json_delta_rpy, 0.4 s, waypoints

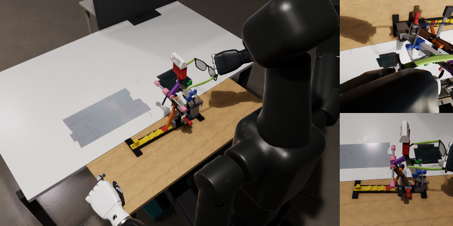R 415 -140 237, 46 15 -87, 2 98 18, 4, tips -30 94 167, -32 126 174, -33 99 117, -52 101 114, -69 103 109. L 277 397 162, 78 -40 -49, 63 45 64, 32, tips -7 85 173, -7 137 185, 6 98 122, 25 101 123, 44 103 122. Camera -267 552 1054, 55 -39 -74, -58 -81 0

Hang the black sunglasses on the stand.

{"right": {"position": {"x": 0.2, "y": 15.0, "z": 2.2}, "rotation": {"roll": 0.0, "pitch": -0.1, "yaw": 0.2}, "grip": 0.00, "thumb": {"thumb_x": 0.0, "thumb_y": -0.1, "thumb_z": 0.0}, "index": {"index_x": -0.1, "index_y": 0.7, "index_z": 0.3}, "middle": {"middle_x": 0.0, "middle_y": 0.0, "middle_z": -0.1}}, "left": {"position": {"x": -0.2, "y": -0.2, "z": 0.3}, "rotation": {"roll": -0.4, "pitch": -0.3, "yaw": -0.8}, "grip": 0.34, "thumb": {"thumb_x": 0.0, "thumb_y": 0.6, "thumb_z": -0.1}, "index": {"index_x": 0.0, "index_y": -0.5, "index_z": -0.1}}}
